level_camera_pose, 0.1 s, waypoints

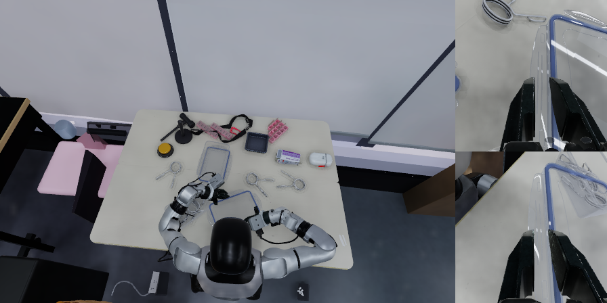R 72 1071 260, -81 58 -11, -33 -30 89, 15. L 1 1079 393, 79 61 11, 39 -35 -85, 15. Camera 1175, 0 87 49, 100 -1 0
R518768315419558489467470589015 L500770348579561511539465415015

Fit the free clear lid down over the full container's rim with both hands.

R515767317419558494470468590000 L497767349581558510534467412000
